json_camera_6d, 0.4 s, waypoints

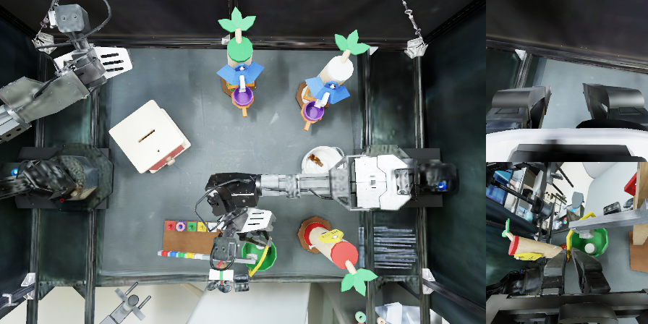R 58 208 682, 52 73 45, -76 16 63, 6. L -330 -258 653, -14 -58 80, 98 -17 5, 34. Camera 852, 3 -6 -100
{"right": {"position": [0.058, 0.208, 0.682], "rotation": [-0.384, 0.669, -0.636, -0.762, 0.159, 0.628], "gripper": 0.006}, "left": {"position": [-0.330, -0.258, 0.653], "rotation": [-0.110, -0.793, -0.599, 0.983, -0.174, 0.050], "gripper": 0.034}}

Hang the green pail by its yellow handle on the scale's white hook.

{"right": {"position": [0.042, 0.207, 0.679], "rotation": [-0.393, 0.653, -0.647, -0.777, 0.140, 0.613], "gripper": 0.000}, "left": {"position": [-0.330, -0.258, 0.654], "rotation": [-0.111, -0.793, -0.599, 0.983, -0.176, 0.051], "gripper": 0.034}}
